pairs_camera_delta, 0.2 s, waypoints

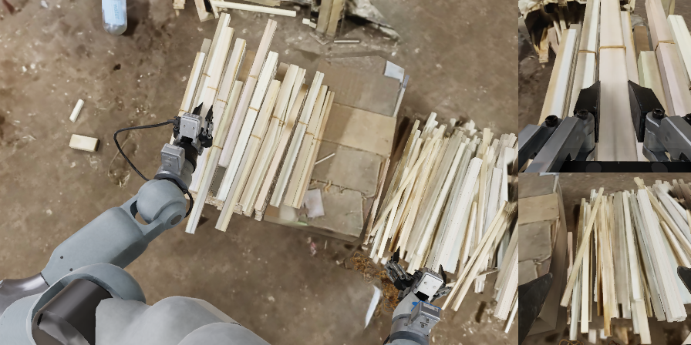R 380 197 1078, 35 -57 74, 91 40 -12, 101. L -126 -159 1096, 24 -76 61, 97 25 -7, 22. Camera 1330, 0 -28 -96

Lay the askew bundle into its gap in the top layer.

L: position x=-7 y=+3 z=+5 rotation rx=+0.0 ry=+0.4 rz=+1.5 grip=-22
